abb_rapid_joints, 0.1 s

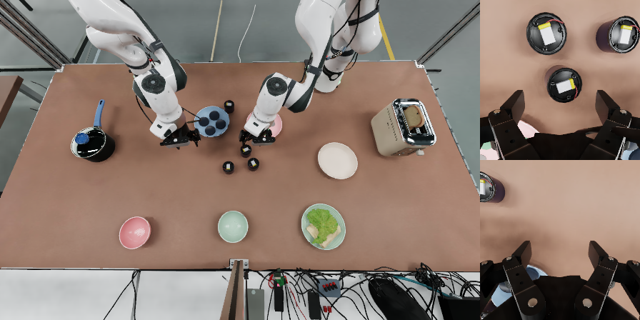R joints 18 8 15 -131 -8 146 30, 474 -226 158, 14 3 -99, 16 -99 0, 79. L joints -71 24 25 -120 -25 153 -36, 451 67 121, 14 -20 -97, 12 -97 22, 79. Camera 822 24 940, -33 -1 -94, 0 100 -1
T_ROB_R: MoveAbsJ [17.5,7.8,15.1,-130.8,-8.4,145.7,29.9], vmax, fine, tool0;
T_ROB_R: g_MoveTo 79.5;
T_ROB_L: MoveAbsJ [-71.0,24.2,24.5,-119.5,-25.5,153.1,-35.7], vmax, fine, tool0;
T_ROB_L: g_MoveTo 79.1;

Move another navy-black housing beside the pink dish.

T_ROB_L: MoveAbsJ [-76.0,32.8,30.5,-105.8,-21.7,136.7,-58.2], vmax, fine, tool0;
T_ROB_L: g_MoveTo 78.7;
